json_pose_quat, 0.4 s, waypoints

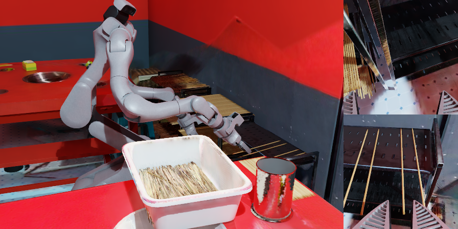R 596 -244 -42, 62 35 -70, 47 -88 -2, 31. L 442 243 -248, 52 2 -85, 2 -100 -2, 119. Base. Head -29 39. Camera 186 -2006 786, 3 94 -34, 100 -3 0
{"right": {"position": [0.596, -0.244, -0.042], "rotation": [0.101, -0.896, -0.220, -0.371], "gripper": 0.031}, "left": {"position": [0.442, 0.243, -0.248], "rotation": [0.011, -0.963, -0.008, -0.270], "gripper": 0.119}, "base": [0.000, 0.000, 0.000], "head": [-0.502, 0.675]}

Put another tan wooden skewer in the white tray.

{"right": {"position": [0.656, -0.218, -0.104], "rotation": [0.084, -0.909, -0.235, -0.333], "gripper": 0.032}, "base": [0.000, 0.000, -0.001]}
